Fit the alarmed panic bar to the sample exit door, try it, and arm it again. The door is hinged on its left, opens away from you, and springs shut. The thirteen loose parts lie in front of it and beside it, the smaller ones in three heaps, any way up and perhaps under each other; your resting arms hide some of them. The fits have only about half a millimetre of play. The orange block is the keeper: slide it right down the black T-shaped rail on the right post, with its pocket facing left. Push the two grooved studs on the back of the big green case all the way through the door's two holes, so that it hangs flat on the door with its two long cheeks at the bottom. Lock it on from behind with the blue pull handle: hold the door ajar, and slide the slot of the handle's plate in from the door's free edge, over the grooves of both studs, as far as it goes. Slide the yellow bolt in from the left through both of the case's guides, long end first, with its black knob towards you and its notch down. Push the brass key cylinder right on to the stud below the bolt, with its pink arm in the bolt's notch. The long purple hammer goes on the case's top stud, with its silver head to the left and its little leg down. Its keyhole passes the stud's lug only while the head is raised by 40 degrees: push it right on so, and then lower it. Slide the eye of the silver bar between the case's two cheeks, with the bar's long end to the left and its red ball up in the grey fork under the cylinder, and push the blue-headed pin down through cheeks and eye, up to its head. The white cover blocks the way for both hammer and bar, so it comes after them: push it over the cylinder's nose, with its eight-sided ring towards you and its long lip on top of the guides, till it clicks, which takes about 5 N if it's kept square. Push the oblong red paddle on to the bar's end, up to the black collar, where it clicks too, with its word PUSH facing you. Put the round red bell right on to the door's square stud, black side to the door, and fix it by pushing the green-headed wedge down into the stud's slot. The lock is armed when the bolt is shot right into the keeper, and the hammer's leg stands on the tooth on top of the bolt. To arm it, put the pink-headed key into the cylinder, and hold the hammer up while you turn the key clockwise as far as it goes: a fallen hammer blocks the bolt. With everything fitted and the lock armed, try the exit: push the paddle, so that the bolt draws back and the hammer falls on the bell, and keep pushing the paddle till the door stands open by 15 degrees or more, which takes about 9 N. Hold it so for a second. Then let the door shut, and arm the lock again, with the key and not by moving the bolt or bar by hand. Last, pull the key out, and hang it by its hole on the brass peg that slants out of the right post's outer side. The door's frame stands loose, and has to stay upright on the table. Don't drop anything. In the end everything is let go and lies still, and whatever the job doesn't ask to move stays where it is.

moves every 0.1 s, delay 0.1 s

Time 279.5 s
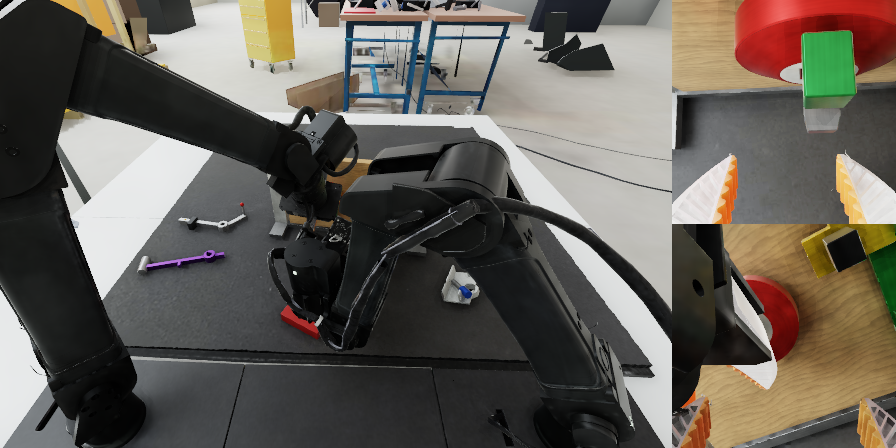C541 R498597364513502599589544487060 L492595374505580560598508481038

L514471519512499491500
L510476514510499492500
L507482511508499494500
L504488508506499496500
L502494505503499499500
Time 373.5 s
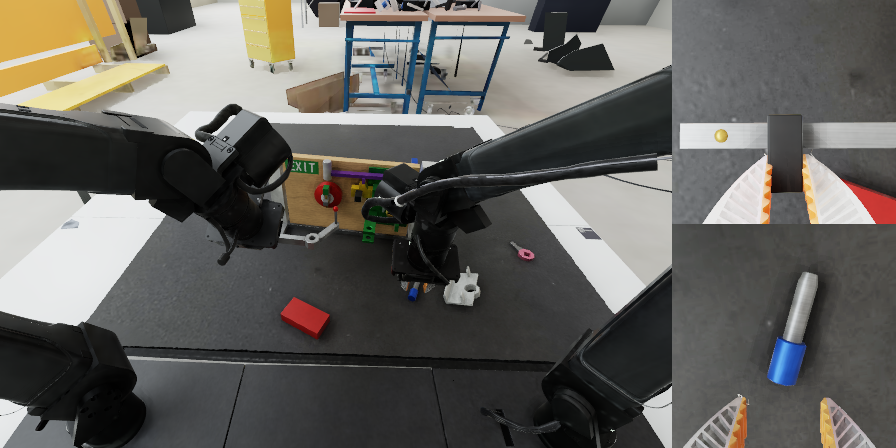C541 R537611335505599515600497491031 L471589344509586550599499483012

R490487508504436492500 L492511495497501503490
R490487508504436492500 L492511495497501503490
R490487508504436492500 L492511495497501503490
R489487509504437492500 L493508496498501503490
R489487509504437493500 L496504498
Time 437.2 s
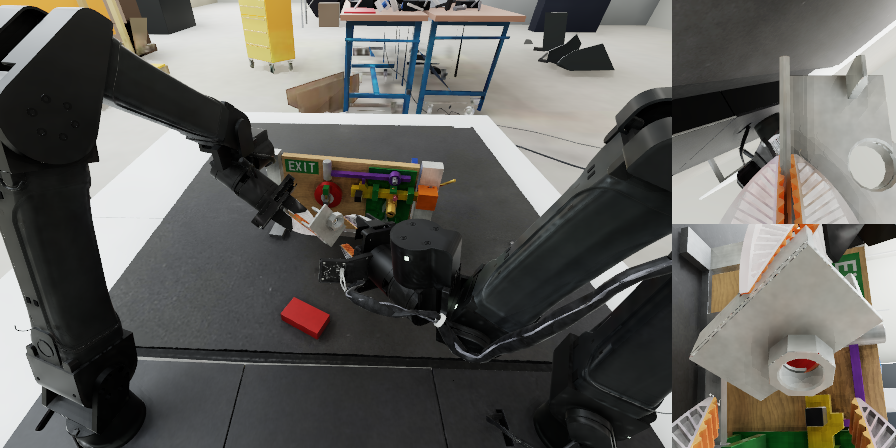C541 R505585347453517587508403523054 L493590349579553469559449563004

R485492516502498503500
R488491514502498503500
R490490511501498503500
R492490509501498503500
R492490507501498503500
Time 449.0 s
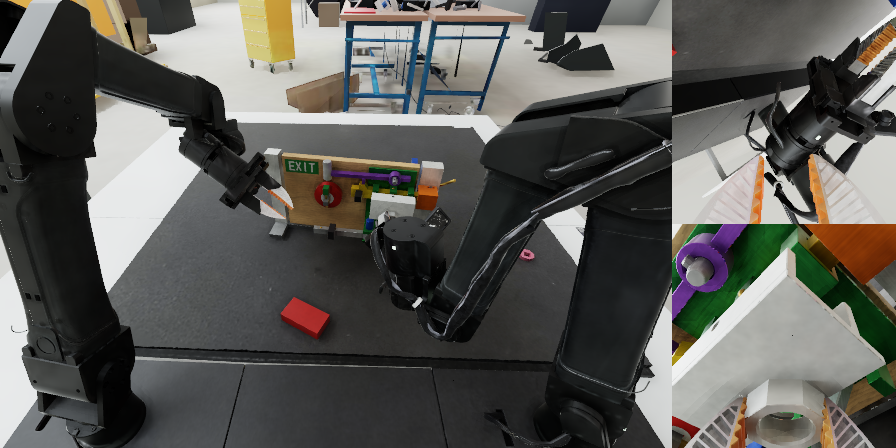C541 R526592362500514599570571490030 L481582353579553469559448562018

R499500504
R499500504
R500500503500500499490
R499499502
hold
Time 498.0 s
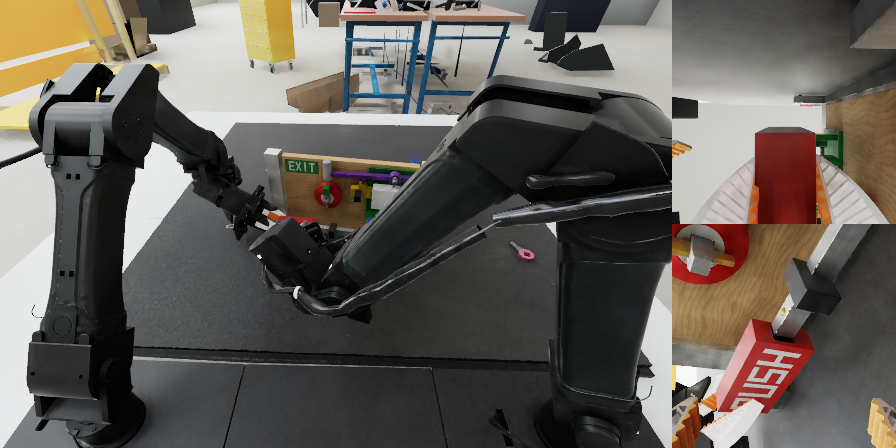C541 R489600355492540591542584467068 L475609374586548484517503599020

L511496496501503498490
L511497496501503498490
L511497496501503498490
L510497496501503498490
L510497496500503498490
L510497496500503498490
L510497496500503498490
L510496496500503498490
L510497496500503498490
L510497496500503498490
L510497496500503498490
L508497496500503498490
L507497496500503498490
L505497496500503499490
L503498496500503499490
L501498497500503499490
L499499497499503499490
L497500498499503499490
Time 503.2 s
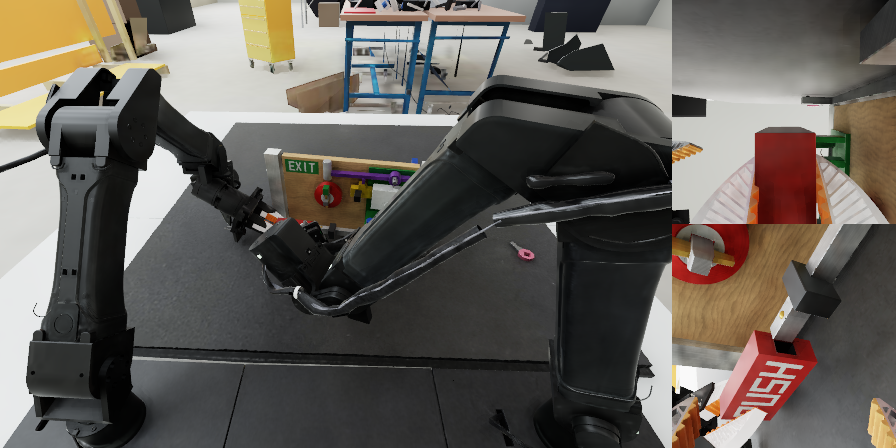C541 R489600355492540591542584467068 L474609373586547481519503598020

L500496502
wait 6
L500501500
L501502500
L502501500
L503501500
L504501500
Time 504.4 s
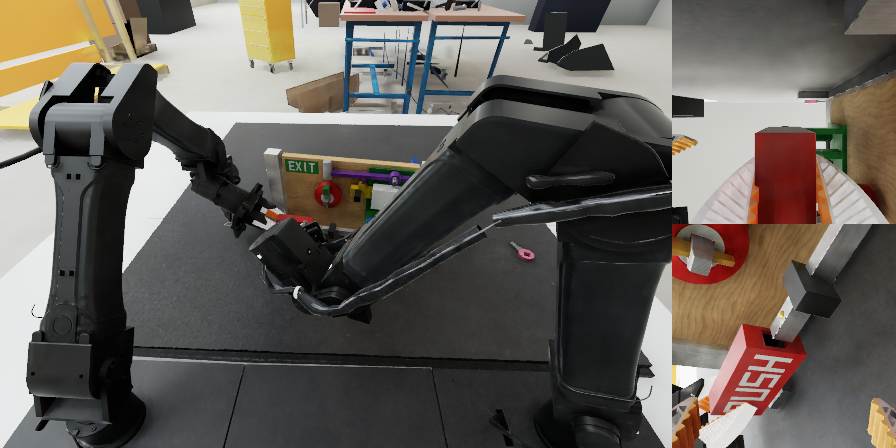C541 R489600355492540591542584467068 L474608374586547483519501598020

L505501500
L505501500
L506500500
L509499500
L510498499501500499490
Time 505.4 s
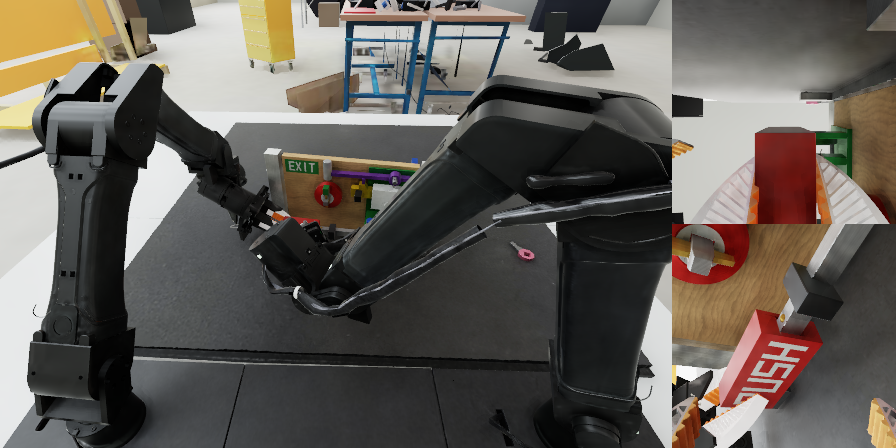C541 R489600355492540591542584467068 L477609373586547482519502598020

L502497501
L502497501
L502497501
L502497501
L502497501
L501497501
L501497501
L500497501
L500497501
L500498501
L500498501
L500498501
L500498501
L500498501
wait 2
L502499501
L504499501501500499490
L508498499500501497490
L512497498500501496490
L515496497499501495490
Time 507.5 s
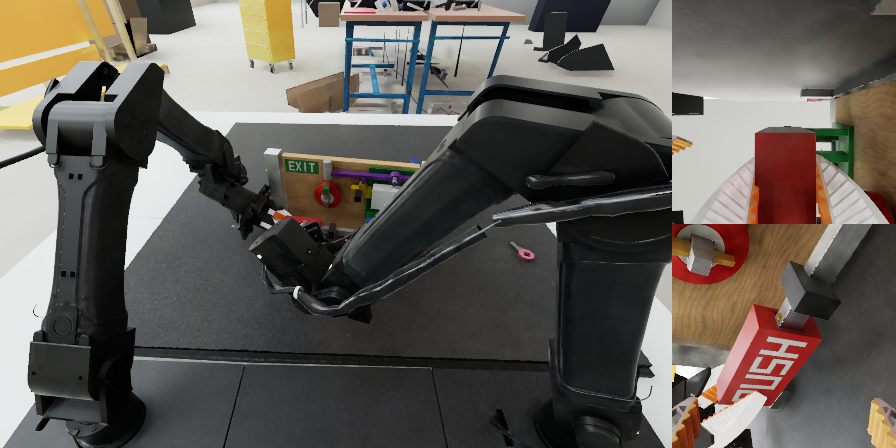C541 R489600355492540591542584467068 L478608373587547482520502598020

L518494495499502494490
L519494494498502494490
L521493493498503493490
L520494493499503494490
L518494493499503495490
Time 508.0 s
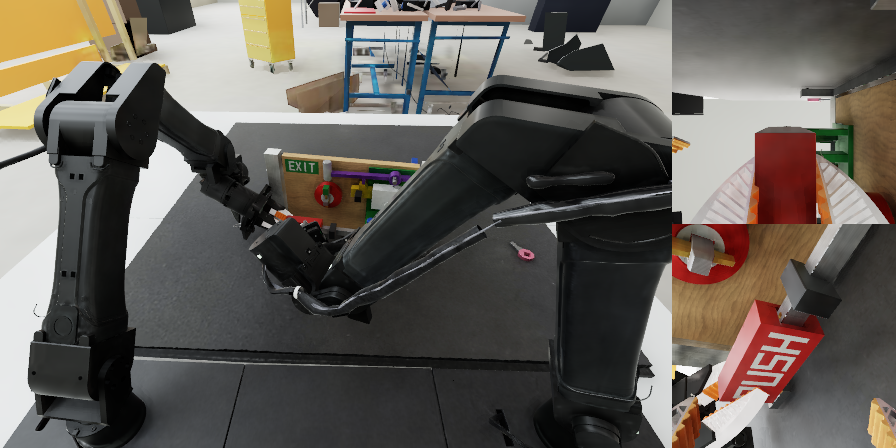C541 R489600355492540591542584467068 L479608373587547482520502598020

L515496494499502496490
L511498496499501497490
L508499497499501498490
L505501498500500499490
L504501498
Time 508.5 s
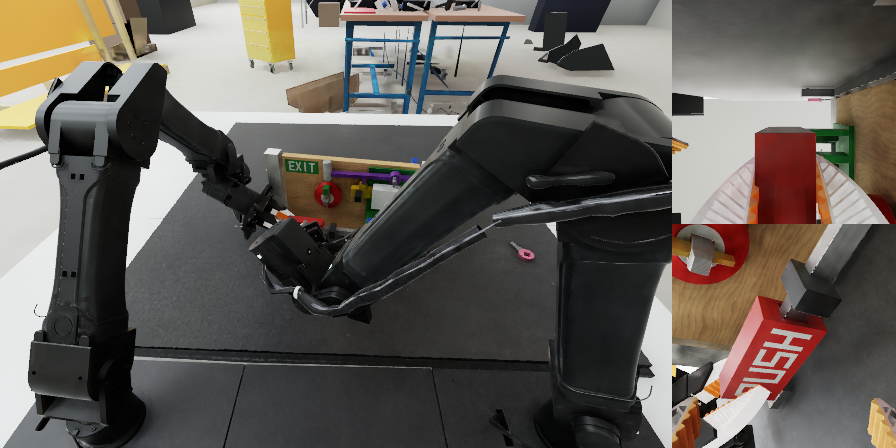C541 R489600355492540591542584467068 L480608373587547481520502598020

L504501499
L504501498
L504501498
L504501498
L504501498
L504501498
L503501498
L502500498
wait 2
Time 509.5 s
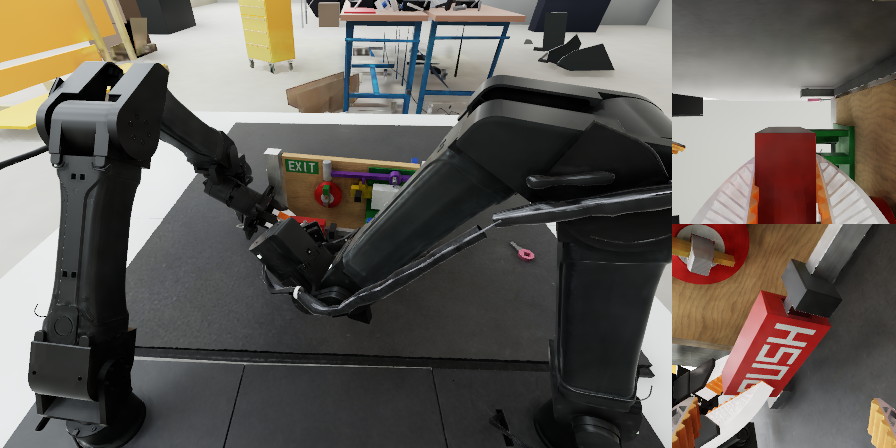C541 R489600355492540591542584467068 L480608373587546482520501598020

L503499498
L505498498499500498490
L509496497499501497490
L512495497499501496490
L514494496499501496490
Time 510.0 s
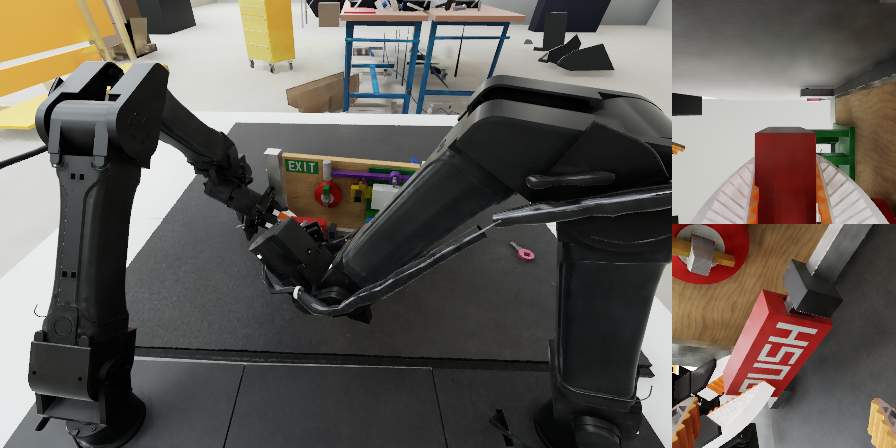C541 R489600355492540591542584467068 L481609373587546482520501598020

L516493495499502495490
L517492495499502495490
L518491494499502495490
L519491493499503495490
L519490493499503495490
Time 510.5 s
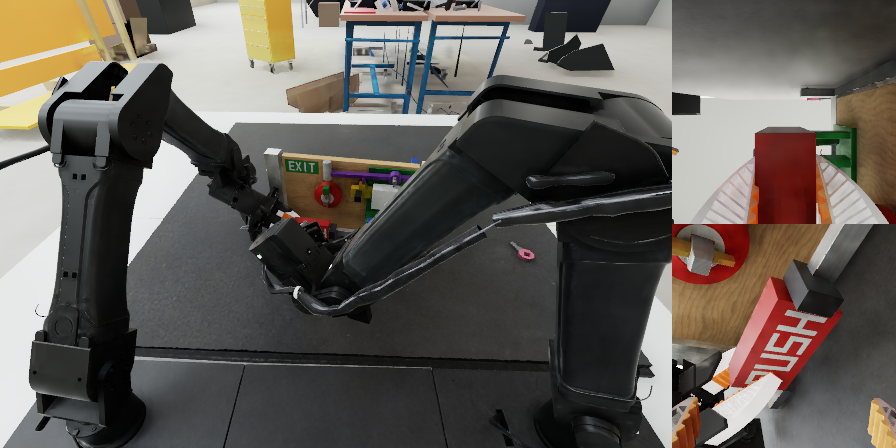C541 R489600355492540591542584467068 L483609373587546482520501598020

L518490492499503495490
L519490491499504495490
L516491492499503495490
L514493493499503496490
L511495494500503498490
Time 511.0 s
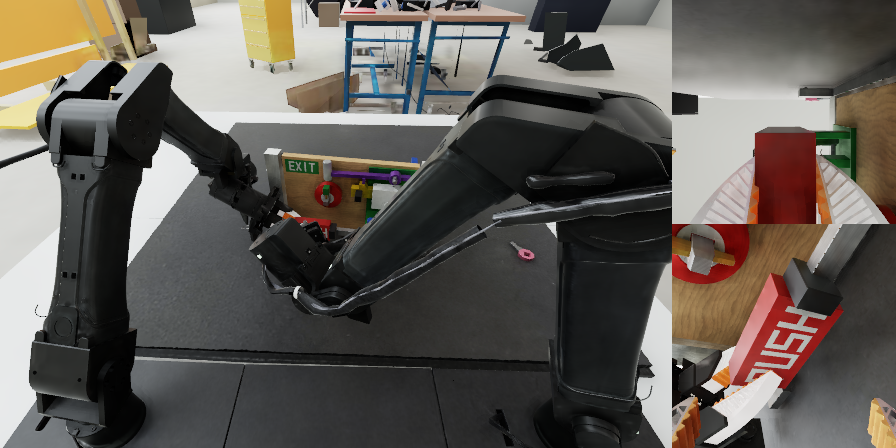C541 R489600355492540591542584467069 L483609373587546482519502598020

L507497496500502499490
L504498497500502500490
L501500498500501501490
L501500499
L500500499
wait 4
L501500499500501500527
L501500499500501500527
L500500499500501501520
L494503502501499503500
L491504504501499503500
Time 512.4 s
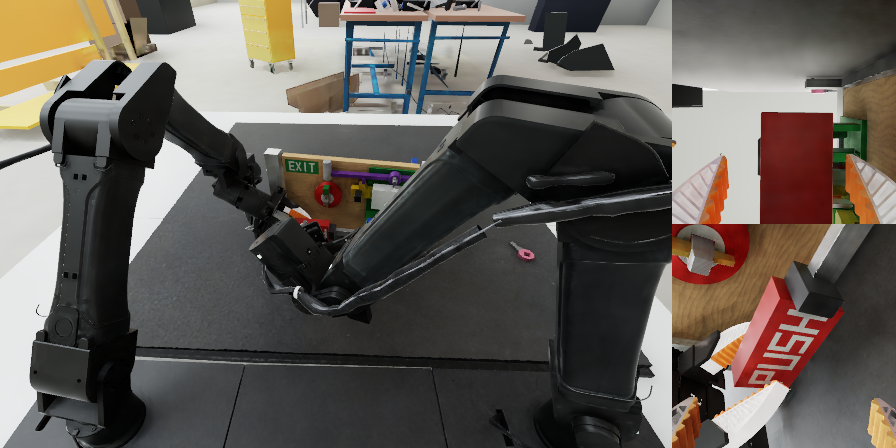C541 R489600355492540591542584467069 L486608371588544480521502598046

L493504503501499503500
L493505503501499503500
L494505503500499503500
L495505502500499503500
L497504501
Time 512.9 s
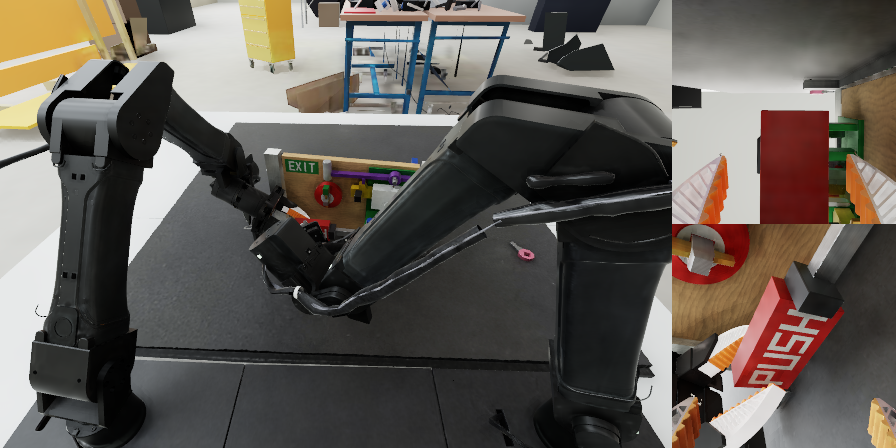C541 R489600355492540591542584467069 L485608372588544481520502598046

L499503501
hold
hold
hold
hold
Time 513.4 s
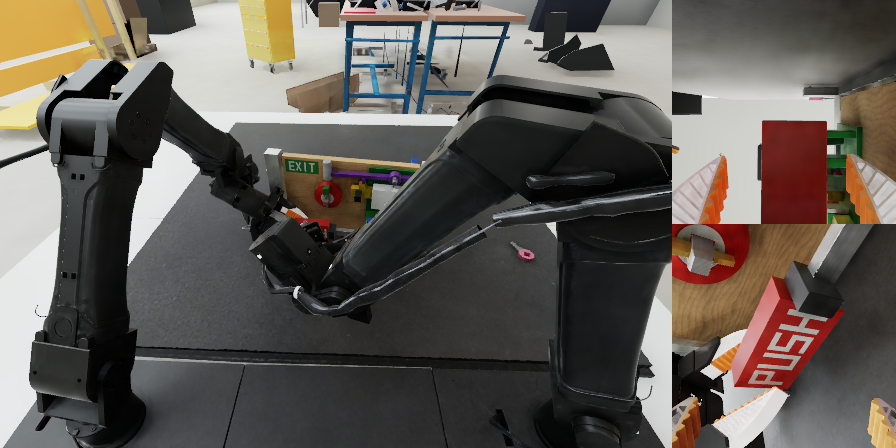C541 R489600355492540591542584467069 L484608372587546481520502598046

R504502501498495493486 L496498497498501500500
R508504501495490485486 L491495493497502500500
R527504501491480473492 L482490492496502500500
R547504502488473462500 L474487492495502500500
R567506497486466455500 L470485497496501500500
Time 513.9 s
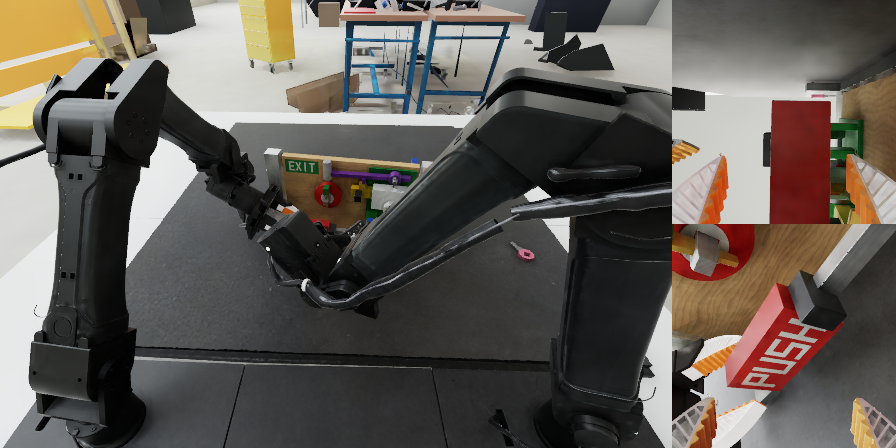C541 R493600356489545589555577468055 L481606372587546480521503598046

R571509491486461453500 L470485500498501500500
R571517477487457454500 L479493501499501500500
R569522468487454455500 L487500502499501500500
R561527461489455461500 L495505499
R554528458491457466500 L499508497497501500500
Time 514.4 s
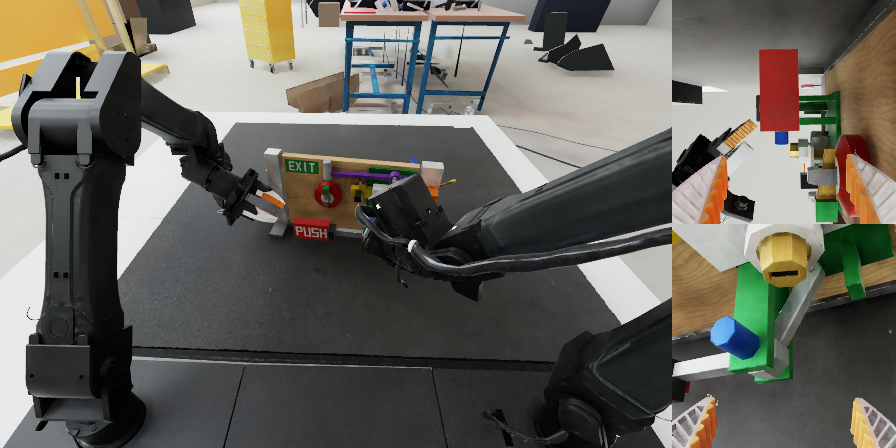C541 R526599354486561578592537488055 L471599376587547484519498598046

R542530461491463471500 L499510495495501500500
R534530466491468475500 L499511494495500500500
R532525484486474476500 L499511494495500500500
R537521498481479475500 L500511495495500500500
R545513514477481477500 L499511495495500500500
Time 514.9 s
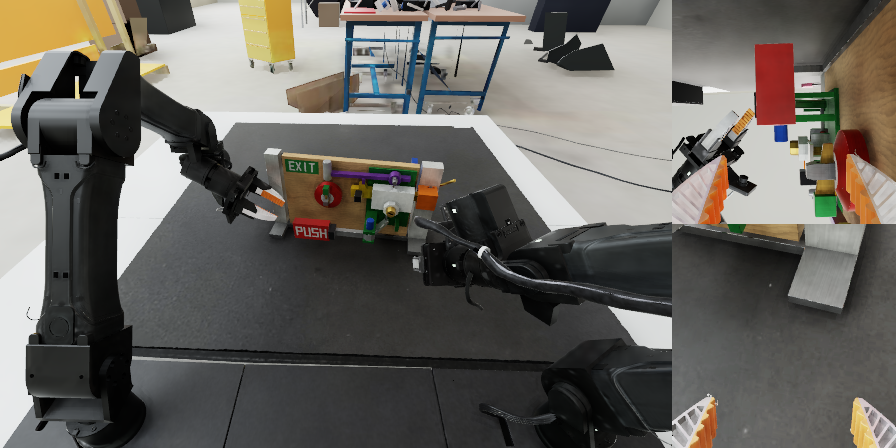C541 R547606345486574566599505515055 L471599376587547484519498598046

R548503525476481480500 L500510495496500500500
R555501526476481486500 L500507496497500500500
R557504519476481491500 L500503496
R560508510477481497500 L500502497
R561508505478482501500 L500502498
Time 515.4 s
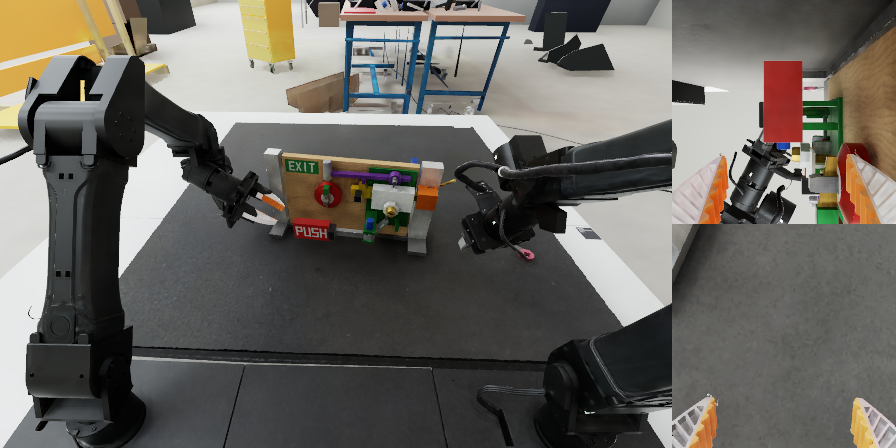C541 R577605360502591542596487524055 L471601375587546482519501598046

R559508501482485505500
R555508499485487508500
R544508496490490509500
R535508495492492509500
R518507496495494508500
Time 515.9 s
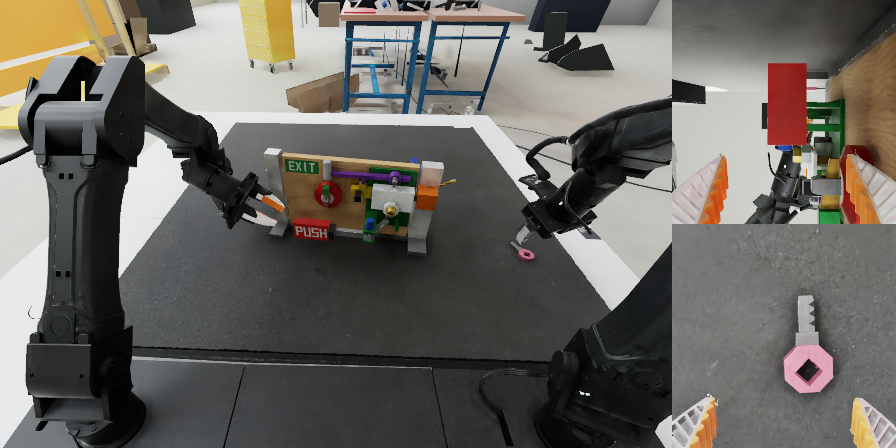C541 R604606363500596529595491530055 L471601375587546482519501598046

R508506499498496507500
R497506499498497506500
R493506499498497506500
R492506500498497506500
R492506500498498506500
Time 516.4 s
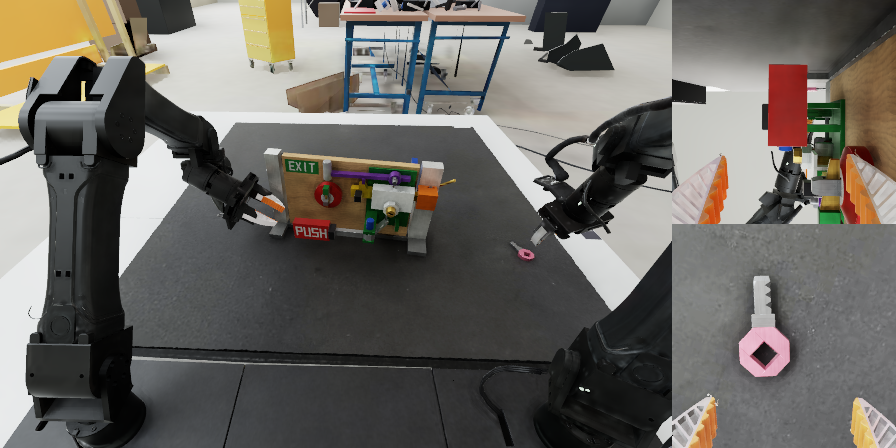C541 R610606363499596528595492531055 L471602375587546482519502598046

R492506500498498506500
R492505500498498506500
R493505499499498506500
R495502499499498504500
R497501499
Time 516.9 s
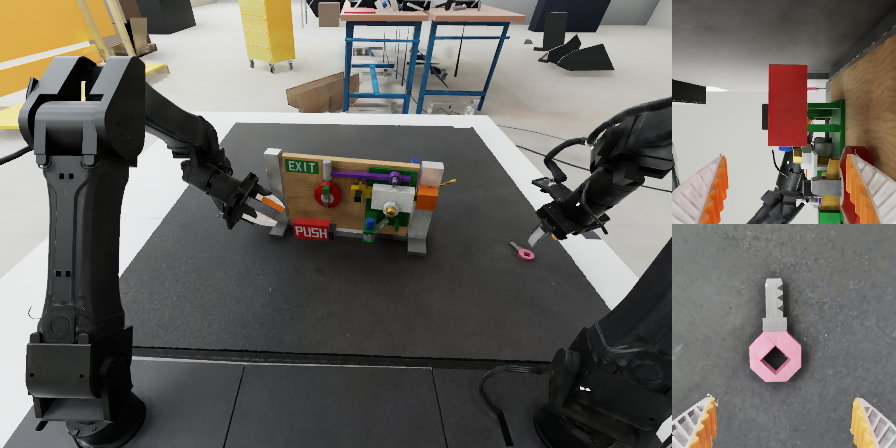C541 R608607363495596526594496533055 L471602375587546482519502598046

hold
hold
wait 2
R501504502501501500500
R501507505
R500513507
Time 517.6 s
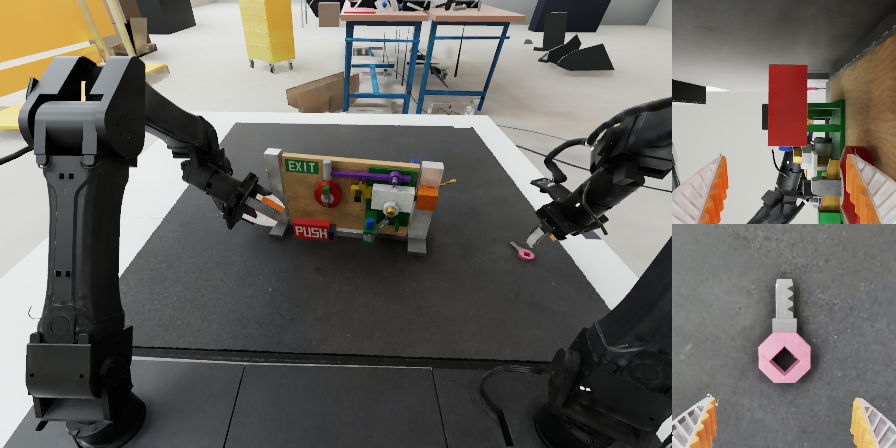C541 R608608363492596525594499534055 L471602375587546482519502598046

R500518509502500500500
R500519511
R500519511503500499500
R498519509
R497520507
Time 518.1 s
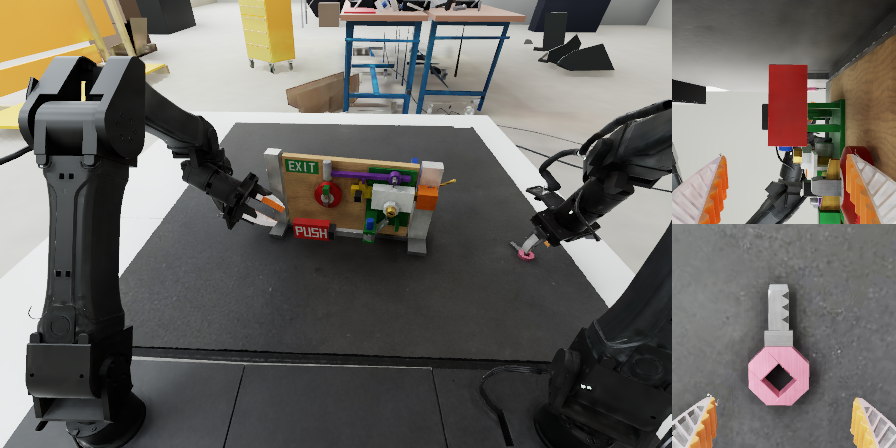C541 R608614365491597524594500534055 L471602375587546482519502598046

R495520504501501500500
R493520502
R492517500500500501500
R492514499
R493510499
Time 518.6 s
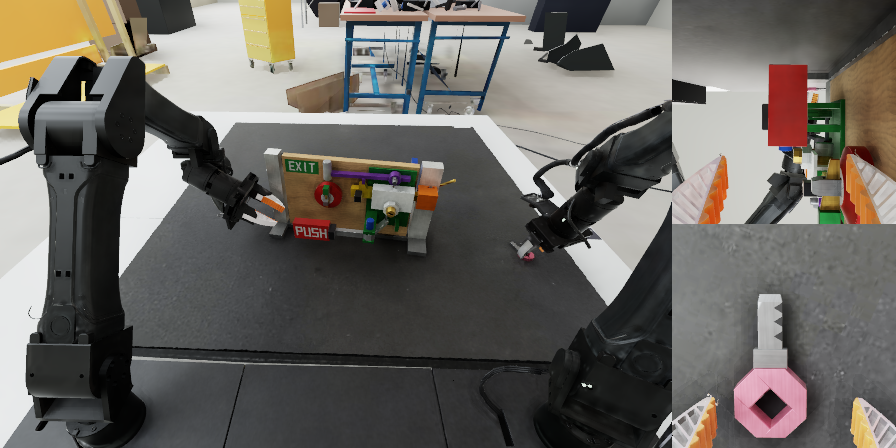C541 R608619366491597524594500534055 L471602375587546482519502598046

R493508499
R494508499
R494507499
R493507499
R493507498
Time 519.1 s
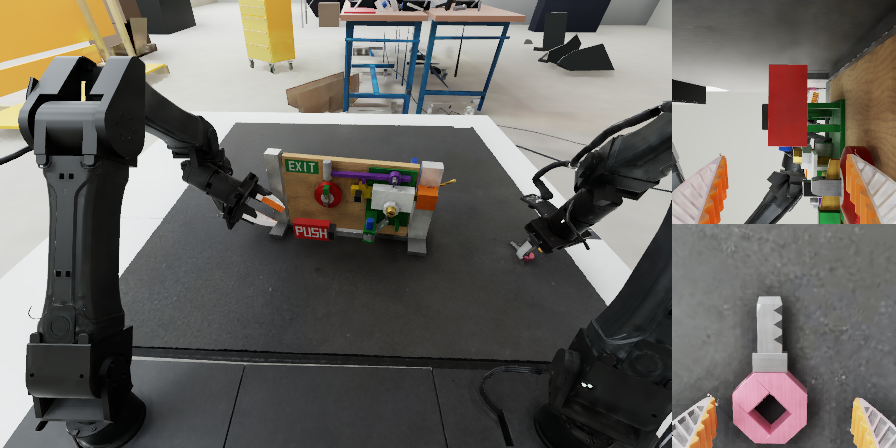C541 R608620366491596525594500534055 L471602375587546482519502598046

R494506499
R498503500
hold
hold
hold
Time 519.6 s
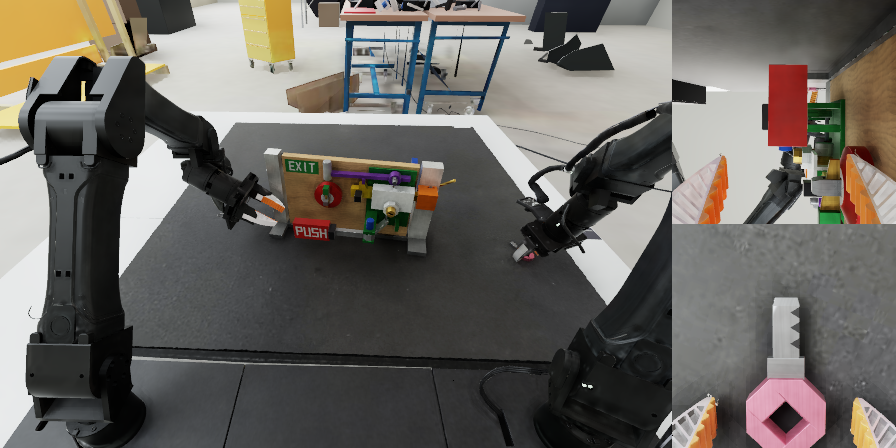C541 R607621365491596525594500534055 L471602375587546482519502598046

hold
R500501499499500500460
R500501500499500500460
R500501499499500500479
R501501499499500499486
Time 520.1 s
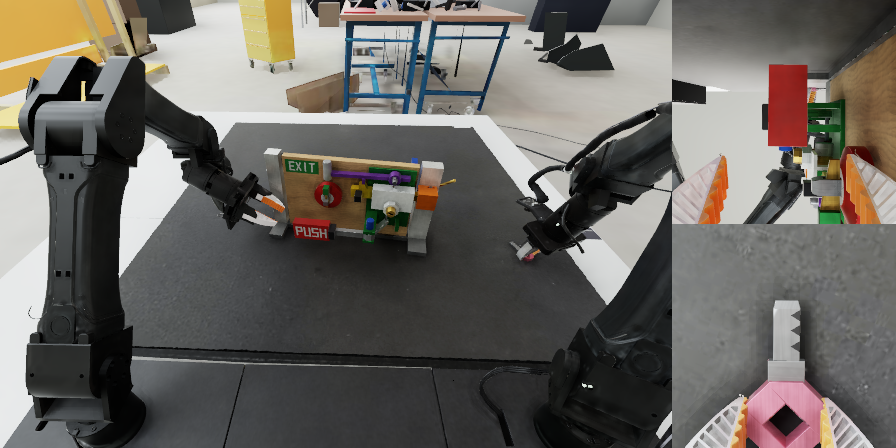C541 R606621366490596525594501534030 L471602375587546482519502598046

R501501499499500499486
R501501499499500499486
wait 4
R499498495497500500490 L501501499507504502513
R497495491495500501490 L503503498514507505513
R496485490495501502490 L508500489527514509507
R496475490495501502490 L513493483539520513500
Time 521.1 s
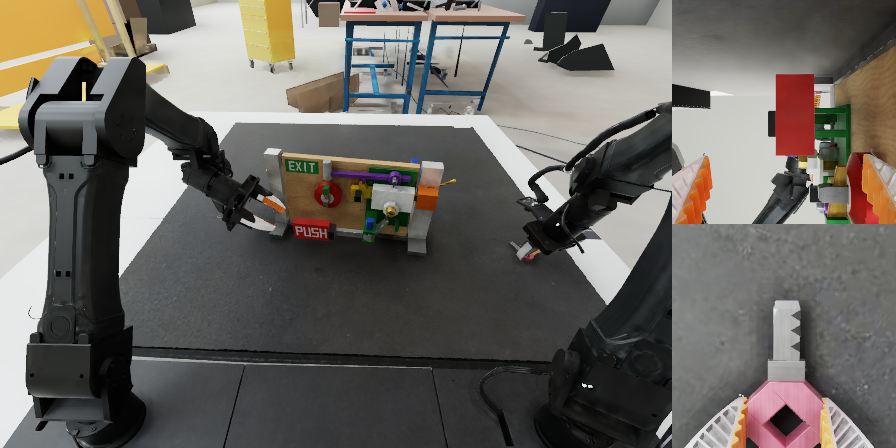C541 R606621366490596525594501534030 L471604373586548481522500598058

R494466492496503502490 L519479476551526514500
R493457497499505501490 L521470477559529514500
R480454501502510502490 L516474476561529513500
R466456501504515504490 L512480477561528513500
R446462492502519508490 L508486479561526512500
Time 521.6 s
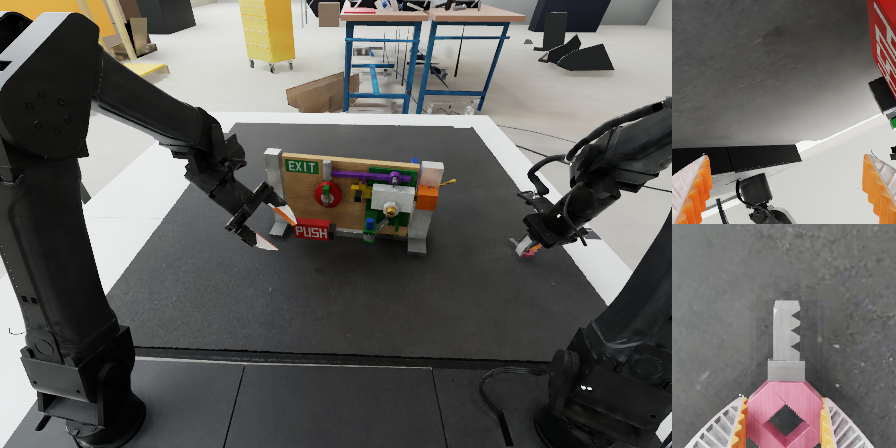C541 R602614364488597523596505529030 L477599355571569484554462575058

R432470481500521511490 L506487482562525511500
R425473477499523513490 L504487487563524510500
R425473477499524513490 L503486490564523509500
R427472480500524513490 L502488494561520506500
R428473481500525512490 L501488495559518504500
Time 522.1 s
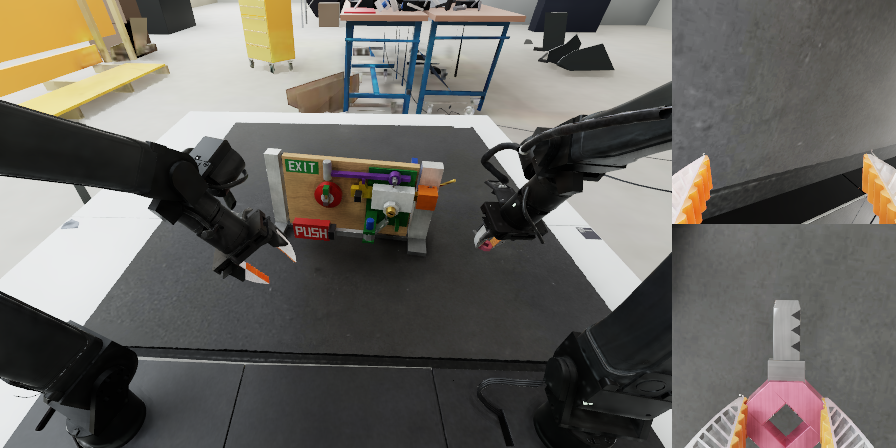C541 R572605358482595526598516511030 L477600335559581507578441521058

R429474482500525512490 L504486503553516500500
R431475483501525511490 L508481509549515497500
R436475484502524510490 L521467527549517494500
R440475488503522509490 L531456538551520491500
R450476493505518508490 L543444554558525491500
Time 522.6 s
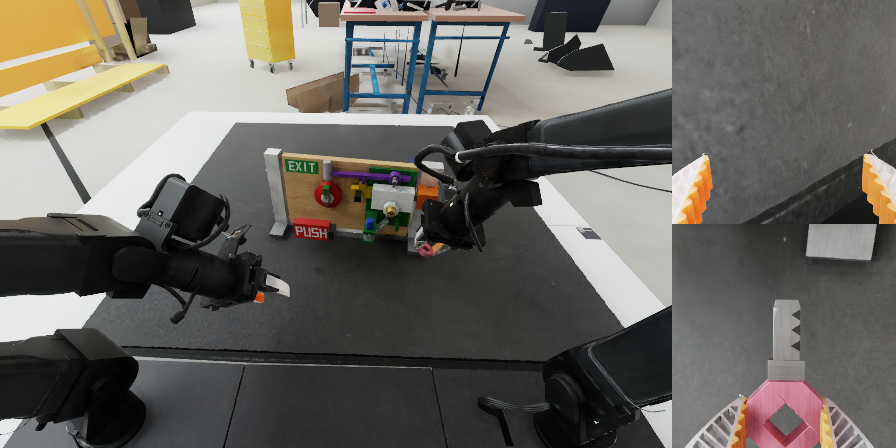C541 R539599347473592527595530494030 L477603328561574528579444475058

R458477498506513506490 L549438562564529491500
R473478509507509504490 L551439562568531492500
R484478518508505503490 L553432562571532492500
R494478530509503502490 L552425561575531490500
R500480535508502501490 L550423560577530490500
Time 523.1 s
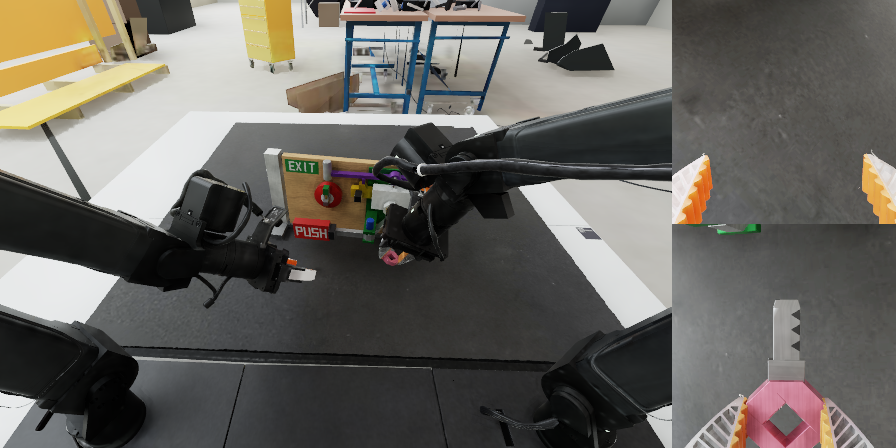C541 R524597342470592527593534486030 L489601342573558537561470427058

R503482533508503501490 L543431552576527492500
R503482529508502501490 L538437545575525493500
R500482522508500501490 L532445537571521493500
R499481519508500501490 L528452532566519494500
R499481518508500501490 L522459526556515494500
